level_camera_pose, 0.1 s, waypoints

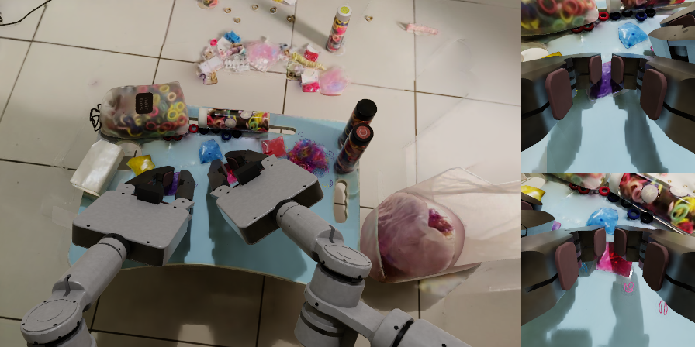R -32 863 371, -38 70 60, 84 -1 54, 23. L -130 862 339, 19 70 69, 96 1 -27, 24. Base. Camera 884, 5 93 37, 100 -5 0
R492716343462570560584499554023 L467716335519570569596501473024 B500500500

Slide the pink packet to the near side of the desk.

R491716342462570560584499554024 L466716329520569569596500472024
